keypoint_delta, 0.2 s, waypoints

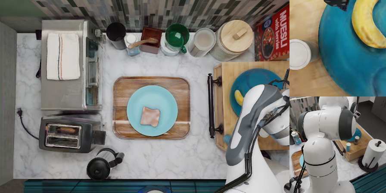R 434 871 15, 1 100 -1, 25 1 97, 56. Camera 1088, -1 100 5, 100 1 0

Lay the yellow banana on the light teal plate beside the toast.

R503520500499500498499499508
